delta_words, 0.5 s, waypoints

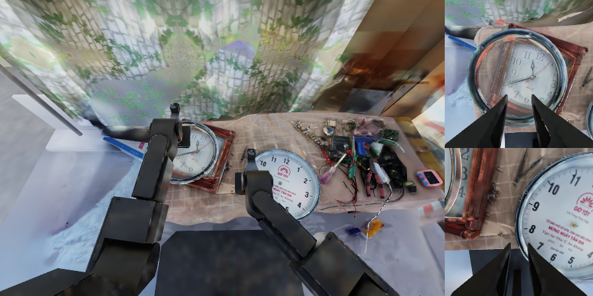R 89 605 200, 0 96 26, 100 0 -1, 29. L -152 550 345, -1 94 35, 100 1 0, 41. Base. Camera 686, 0 87 50, 100 0 0

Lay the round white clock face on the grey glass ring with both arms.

R right 80 down 3 near 1 cw 3 tipright 1 open 2 L right 60 down 12 near 22 tipnear 1 cw 3 close 1 B500500500
